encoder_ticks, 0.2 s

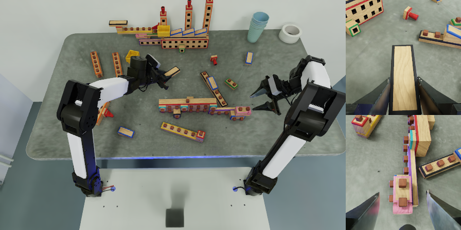R joints -25 110 88 -89 -40 -125, 311 -330 120, 0 70 -71, 100 0 1, 54. L joints -23 116 74 9 24 16, 482 25 94, 54 -67 -51, -78 -63 1, 31. Camera -125 -9 823, 48 1 -88, -1 -100 -1
1759,3303,3051,1036,1588,626,54,1786,3368,2895,2148,2319,2232,31

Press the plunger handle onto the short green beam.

1759,3303,3051,1036,1588,626,54,1770,3347,2888,2122,2377,2275,0
